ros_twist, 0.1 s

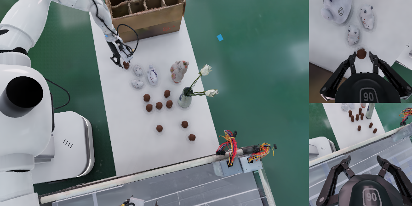R 342 -353 339, 27 44 -85, 94 -32 13, 95. L 316 371 47, 14 -23 -96, -84 -55 1, 51. Camera 404 -215 1333, 4 24 -97, 99 -15 0

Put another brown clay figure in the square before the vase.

right_twist: {linear: {x: 0.000, y: 0.000, z: 0.000}, angular: {x: 0.00, y: 0.00, z: 0.00}}
right_gripper: {position: 0.094}
left_twist: {linear: {x: 0.000, y: -0.007, z: -0.030}, angular: {x: 0.00, y: 0.00, z: 0.00}}
left_gripper: {position: 0.052}
